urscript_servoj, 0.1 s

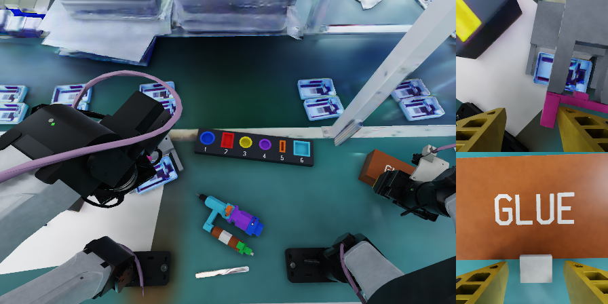R joints -53 67 31 -34 -8 -20, 154 -403 47, 31 -20 -93, -53 -85 0, 50. L joints -32 63 55 -80 -24 -68, 167 204 158, 23 33 -91, 61 -79 -13, 46. Camera 22 2 590, 41 -1 -91, -2 -100 0
servoj([-0.9337, 1.1655, 0.5349, -0.5882, -0.1335, -0.3520]) # right
rq_move(121) # right
servoj([-0.5617, 1.0955, 0.9518, -1.4036, -0.4166, -1.1850]) # left
rq_move(132) # left

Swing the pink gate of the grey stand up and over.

servoj([-0.5532, 1.0972, 0.9971, -1.4511, -0.4416, -1.1786]) # left
rq_move(130) # left
